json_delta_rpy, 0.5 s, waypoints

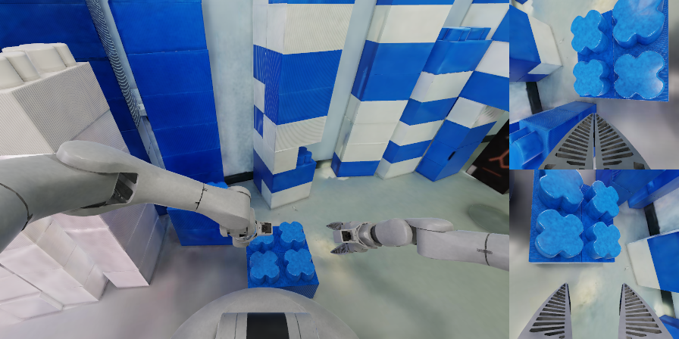R 524 -286 313, 49 24 -84, 86 4 51, 90. L 525 66 336, 47 0 -88, -88 -3 -47, 0. Base. Camera 45 26 1052, 78 0 -62, 0 -100 0

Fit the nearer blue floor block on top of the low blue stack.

{"right": {"position": {"x": -26.6, "y": 9.6, "z": -110.1}, "rotation": {"roll": -0.6, "pitch": 2.1, "yaw": 0.5}}, "left": {"position": {"x": -38.4, "y": 32.3, "z": -113.0}, "rotation": {"roll": 3.4, "pitch": 3.5, "yaw": 2.9}}, "base": {"forward": -0.2, "left": 0.1, "turn_left": 0.0}}
